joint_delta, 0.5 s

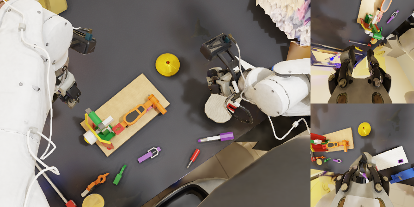R joints 12 -8 -28 -136 21 46 14, 373 -240 156, 58 18 -79, 1 -98 -22, 0. L joints -29 -89 39 -48 -40 -29 -88, 499 94 265, -13 13 -98, -89 -45 6, 32. Camera 208 46 1001, 22 -15 -96, -56 -83 0

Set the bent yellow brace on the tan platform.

R591446507586377455735500 L480562588474461538520499
